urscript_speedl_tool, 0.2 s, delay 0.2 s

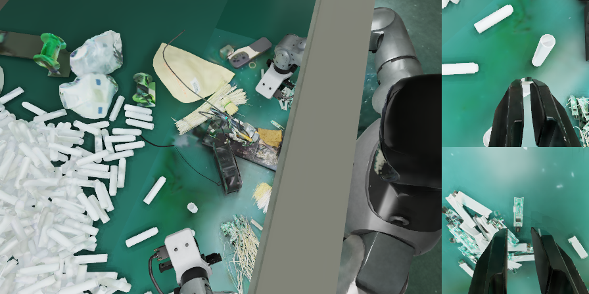R 165 673 420, 1 100 0, -76 1 65, 18. L -75 593 -4, -25 71 66, 94 0 35, 7. Camera 705, 0 95 33, 100 0 0

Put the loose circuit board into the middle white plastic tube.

speedl(in_tool([-0.001, -0.001, 0.040, 0.00, 0.00, 0.00]), a=5) # right
rq_move(197) # right
speedl(in_tool([-0.023, 0.000, 0.020, 0.00, 0.00, 0.00]), a=5) # left
rq_move(255) # left
